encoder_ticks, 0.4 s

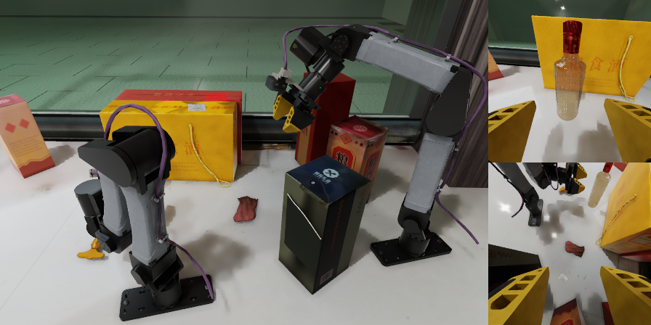R joints 41 93 106 -74 -28 -43, 222 -12 300, 0 64 -77, 100 2 2, 64. L joints 45 84 6 72 55 1, 286 403 129, 98 -18 -6, -18 -98 8, 92. Camera -433 238 619, 82 -19 -54, -22 -97 0
2519,3101,3256,1201,1724,1558,64,2559,3004,2112,2867,2675,2057,92

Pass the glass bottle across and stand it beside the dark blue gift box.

2519,3101,3256,1201,1724,1558,64,2514,3087,2140,2947,2647,2081,93
